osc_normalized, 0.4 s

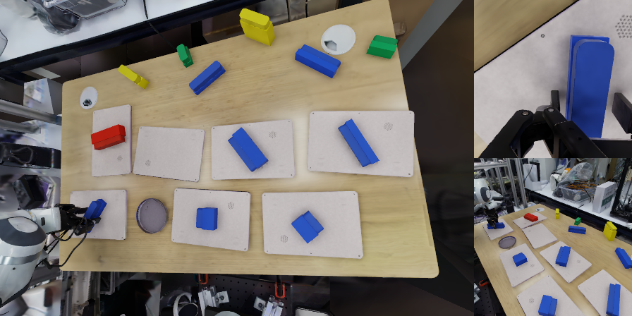R 295 533 28, 0 0 -100, 49 87 0, 58. Camera 459 -199 700, 9 28 -95, 7 -96 -28

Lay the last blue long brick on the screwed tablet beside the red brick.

[0.002, 0.000, 0.010, 0.000, 0.000, 0.000, -0.33]
